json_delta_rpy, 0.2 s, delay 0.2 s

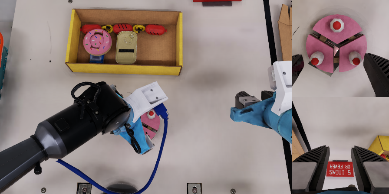R 275 -266 289, 54 4 -84, -7 100 0, 38. L 233 10 209, 8 -13 -99, -84 -54 0, 95. Camera 122 -29 834, 27 1 -96, 0 -100 -1

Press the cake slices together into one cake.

{"left": {"position": {"x": 0.1, "y": 0.3, "z": -0.7}, "grip": 1.00}}
